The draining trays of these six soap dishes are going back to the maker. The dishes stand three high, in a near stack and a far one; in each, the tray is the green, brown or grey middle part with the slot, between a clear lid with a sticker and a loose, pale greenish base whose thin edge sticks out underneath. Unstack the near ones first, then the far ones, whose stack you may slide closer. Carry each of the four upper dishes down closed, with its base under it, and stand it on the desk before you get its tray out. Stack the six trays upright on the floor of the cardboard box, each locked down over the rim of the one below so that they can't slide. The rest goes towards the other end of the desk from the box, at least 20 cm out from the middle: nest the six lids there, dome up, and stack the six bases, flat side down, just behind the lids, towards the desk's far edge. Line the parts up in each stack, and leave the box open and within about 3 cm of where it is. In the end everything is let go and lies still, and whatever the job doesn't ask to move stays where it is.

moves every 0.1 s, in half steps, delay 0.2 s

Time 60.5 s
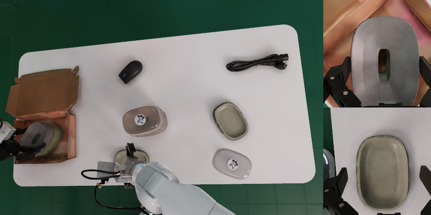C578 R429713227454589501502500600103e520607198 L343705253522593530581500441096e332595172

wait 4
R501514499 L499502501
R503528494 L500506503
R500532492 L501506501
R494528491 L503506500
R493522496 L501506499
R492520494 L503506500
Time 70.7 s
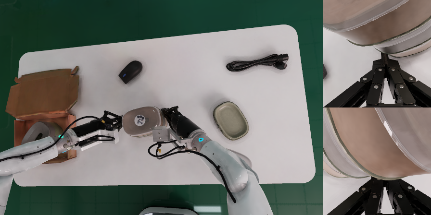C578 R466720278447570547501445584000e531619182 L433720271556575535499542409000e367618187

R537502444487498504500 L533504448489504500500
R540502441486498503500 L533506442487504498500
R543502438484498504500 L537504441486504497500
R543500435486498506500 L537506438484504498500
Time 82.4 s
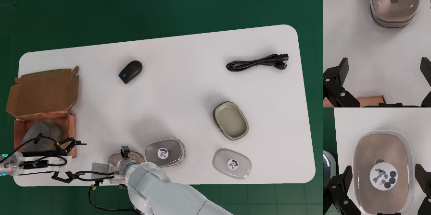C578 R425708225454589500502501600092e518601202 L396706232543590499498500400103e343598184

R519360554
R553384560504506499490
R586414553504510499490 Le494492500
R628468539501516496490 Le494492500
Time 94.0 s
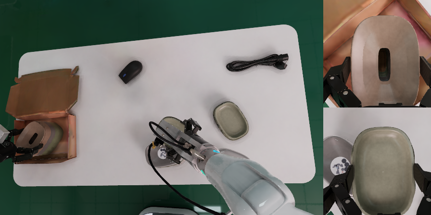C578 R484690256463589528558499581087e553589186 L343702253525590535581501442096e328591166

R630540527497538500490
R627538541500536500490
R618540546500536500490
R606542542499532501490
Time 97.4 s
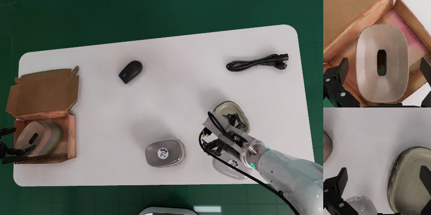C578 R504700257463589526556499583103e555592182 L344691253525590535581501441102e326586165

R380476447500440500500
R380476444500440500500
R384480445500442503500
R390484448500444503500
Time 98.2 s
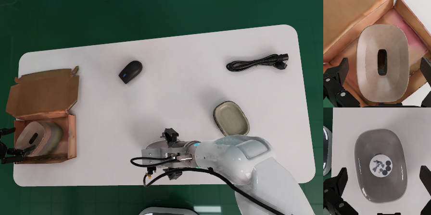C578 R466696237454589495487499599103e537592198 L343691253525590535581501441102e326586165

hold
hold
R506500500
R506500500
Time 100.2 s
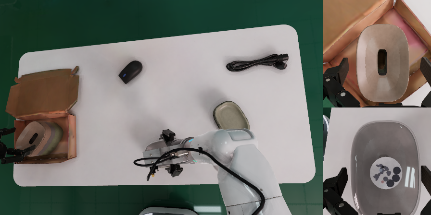C578 R467710237456589491478500598103e526597201 L343691253525590535581501441102e326586165

R492518497
R490516499
R492510500
R492506500
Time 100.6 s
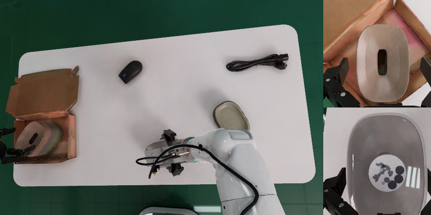C578 R467713237456589490478500598103e523599201 L343691253525590535581501441102e326586165

R492502500500500500484
R492500500500500500484
R494500500501498501488
R496502499501498501488
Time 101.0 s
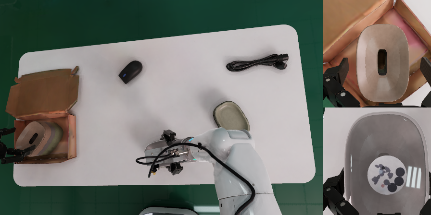C578 R466714237456589490478500598099e522599202 L343691253525590535581501441102e326586165

R496502499499500501488
hold
hold
hold
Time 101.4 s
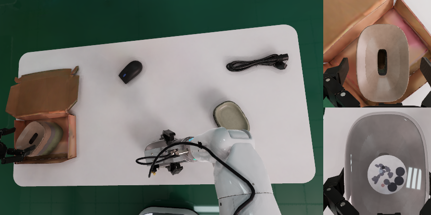C578 R466714237455589490478500598099e521599202 L343691253525590535581501441102e326586165

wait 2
R501486501
R504472504
R486466500501504499490
R468470495503506500490
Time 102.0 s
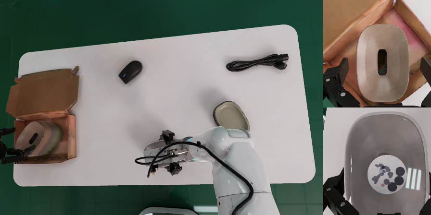C578 R465712236455589489478501597099e522599202 L343691253525590535581501441102e326586165

R432472482503508503490
R414474472500516500490
R387466462501514501490
R383466458503514500490
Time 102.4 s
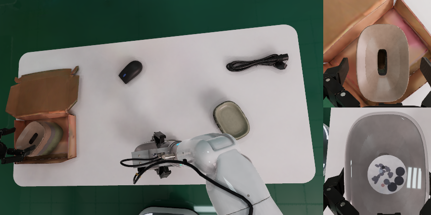C578 R452706233455589494488501599099e526599200 L343691253525590535581501441102e326586165

R387490454503512500490
R390512454504510501490
R424558463501506501490
R449588471
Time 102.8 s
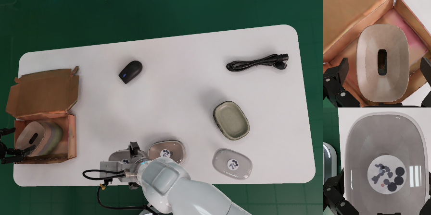C578 R431705226456590501501500600099e523602200 L343691253525590535581501441102e326586165

R483584491
R490562501
R491528506
R493506499
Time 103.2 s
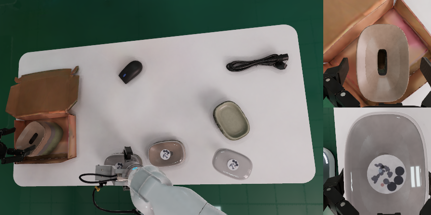C578 R426720225455589501500499600099e516609198 L343691253525590535581501441102e326586165

R493496499
R496496501
R497496500
R497496500
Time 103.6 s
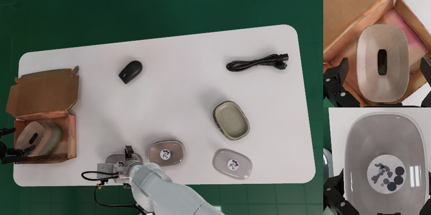C578 R425721224455589500501500600099e515610197 L343691253525590535581501441102e326586165

hold
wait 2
R503508500
R506516497
R507526496
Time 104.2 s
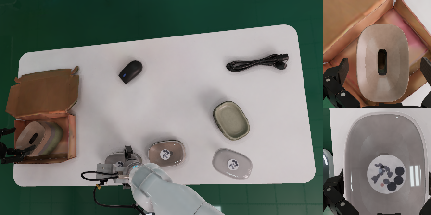C578 R425721225454589501501500600099e515611197 L343691253525590535581501441102e326586165

R506528497
R503518500500502500514
R499506501500502500505
R500492503
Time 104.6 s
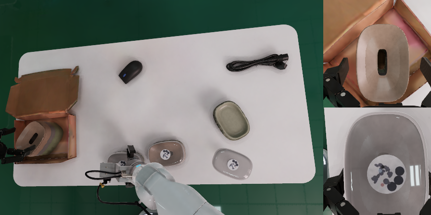C578 R426725225454589501501500600100e514612196 L343691253525590535581501441102e326586165

R501482504
R500468506
R500462506
R499466504
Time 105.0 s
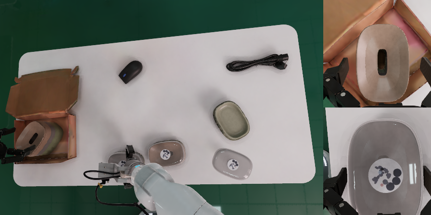C578 R425722225454589501502500600103e515611197 L343691253525590535581501441102e326586165

R501474501
R506486500501498499477
R506496500501498499477e507486507
R506500503500498500483e504488507 L499500501
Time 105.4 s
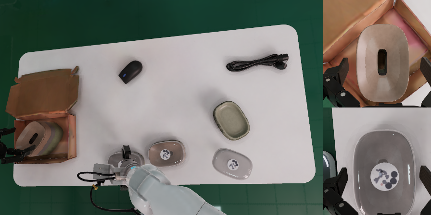C578 R424716224454589501502500600097e516608198 L343691253525590535581501441102e326586165

R504500507500500500489 L500500503
R507482513501502499489 L510484501
R506464514501500499489 L520470497500504500500
R520434514501500499490 L552476482500518500500
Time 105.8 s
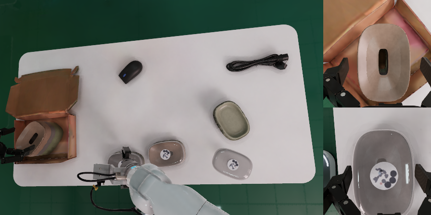C578 R424715225454589501502500600092e517605200 L344691253525590535581500441102e326586165

R534412512 L582492467500528500500
R580430530501508499490 L609516457499534501500
R620458550503514497490 L614534453499536501500
R651492545501518496490 L621540457500538500500
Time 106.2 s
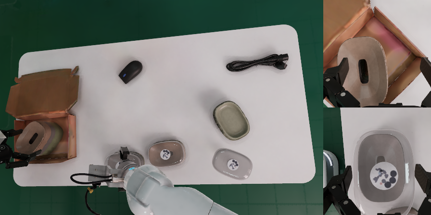C578 R429700226453588501503500600092e525599200 L359688247530590531570501429102e326586165

R652504532501518499490 L622540459500538500500
R657514517499518499490 L625540461500538500500
R657518506497518497490 L626540463499538499500
R656518496497520497490 L628538464499540499500
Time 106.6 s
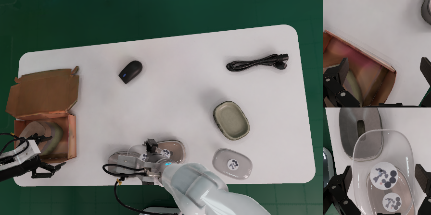C578 R456699233454588507513499599092e543595192 L382696239536591522549501413102e329590168

R656518487499520499490 L629538463500540497500
R657518483499520499490 L632536463501540499500
R657518486497522497490 L630536461500538500500
R651518494497520497490 L626532463500536497500
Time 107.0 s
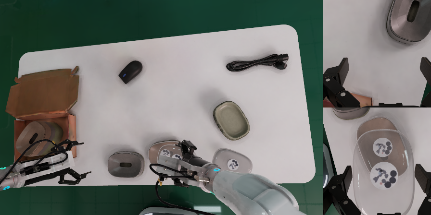C578 R484701232454588512523499597092e557592179 L405704232541591511525501403102e337597177

R643516503497518497490 L620530468500536497500
R609516502497516497490 L588526478500526500500
R576514501497510500490 L567518488500518500500
R535508496 L531510497500510500500e528518512
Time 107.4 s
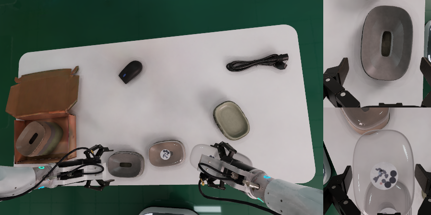C578 R510703234457589517534499594092e564590170 L427710225543590501502500400102e347604185

R514506494 L511504500e513512502
R497502494 L504502499
R500504494
R500502494
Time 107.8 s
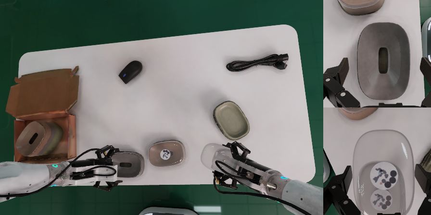C578 R514704234457589517536499593092e565590169 L431712225543590499498500400102e352606188

R500502497
hold
hold
hold
hold
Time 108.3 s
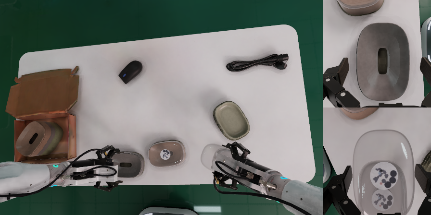C578 R514704233457589517536500593092e565590168 L431712225543590499498500400102e352607187

R516504493 L503518497
R533506485 L507536493
R550510476499504499490 L506538494
R557514472 L503530497
R541520479 L501522501
R523528486 L501520499
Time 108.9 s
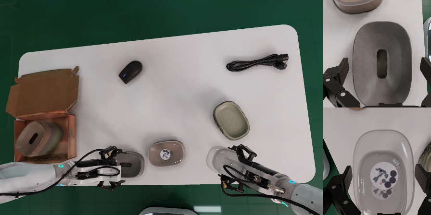C578 R522705231457589517535499594092e566590167 L431718225543590499497501400102e354609187

R506526494 L500518500
R500524500 L500516500
R497514503500500500514 L500510500
R497506503500500500512 L500508500
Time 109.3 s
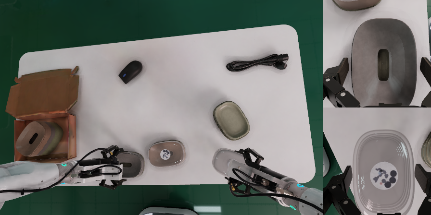C578 R525710229458589517536500593092e565592166 L432721225543590499498501400102e355611187

R501502501500500500510 L499504501500502500480
L500502500499502499480
L500500500499500499485
L500500500500498500487
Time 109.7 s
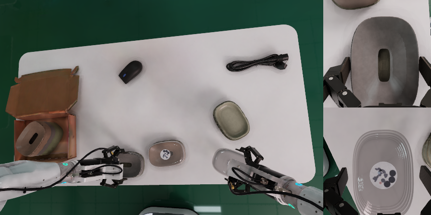C578 R525711229458589517536500593103e565593166 L432722225543590499496500400096e356611187

L500500500500498500487
L499500501500500500487
hold
hold
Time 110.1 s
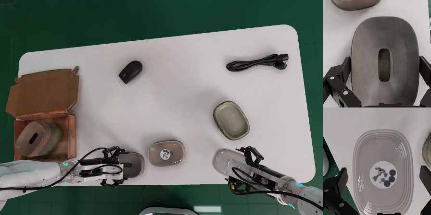C578 R525711229458589517536500593103e565593166 L432722225543590499497500400096e356611187

hold
hold
R500484503 L499486504
R503470506 L499472510
R493462504 L491448514501498499490
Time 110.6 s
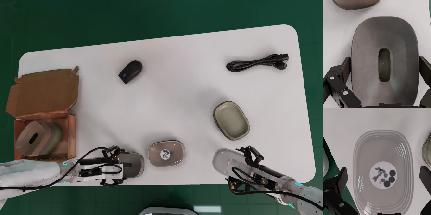C578 R525710229457589517536500593103e565592166 L431721225543590498497500400096e355610187

R484462498 L484432515501494499490
R442476495501492499500 L439428529501482501490
R410490494501488499500 L402432543501470501490
R376500493503484500500 L371444548501462501490
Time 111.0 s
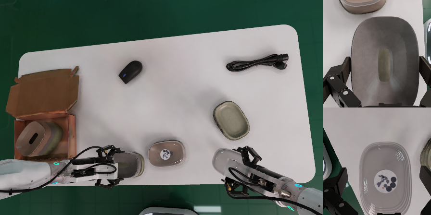C578 R519704229457589516536500593103e566590166 L428710227544590500502499400096e349605186

R363506495503484500500 L362452546501460501490
R357508503503482500500 L360458537501460501490
R354506514501480501500 L363458531501460501490
R350504519503480503500 L363460534501458501490
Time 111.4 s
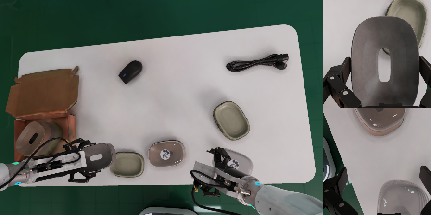C578 R495705227457589512528501596103e562592172 L403699236542590512528500404096e337597177

R347504516503482503500 L364458538501458501490
R347504504501482501500 L364458541500458500490
R346504497501482501500 L364456541500460500490
R345504482501480501500e406538553 L365456540500460500490
